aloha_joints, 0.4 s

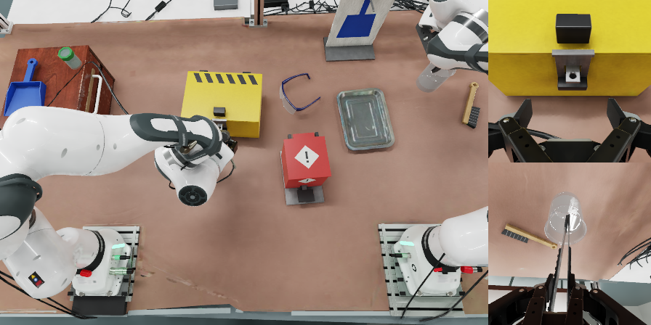R joints 1 14 -3 -116 -52 129 -66, 618 -681 227, 14 -63 -77, 99 16 4, 28. L joints -46 11 -10 -142 100 144 -142, 366 136 114, 74 -7 -67, -9 -100 0, 88. Camera -39 5 1038, 32 4 -95, -1 -100 -5
[-0.803, 0.200, -0.170, -2.483, 1.746, 2.508, -2.486, 1.00, 0.015, 0.252, -0.051, -2.025, -0.912, 2.255, -1.149, 0.32]

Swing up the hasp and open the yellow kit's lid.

[-0.803, 0.200, -0.170, -2.483, 1.746, 2.507, -2.486, 1.00, 0.019, 0.345, -0.061, -2.024, -0.988, 2.309, -1.043, 0.00]
